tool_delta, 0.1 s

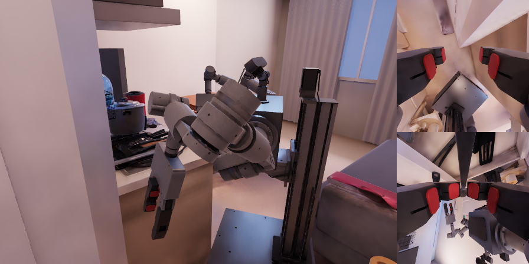R 69 512 1439, 0 63 -78, 100 1 1, 2. L -165 603 708, -27 96 7, -35 -17 92, 106. Base. Head -13 40. Camera 753, 0 34 94, 100 0 0

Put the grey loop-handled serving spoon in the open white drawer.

R535505499498503498498 E500500
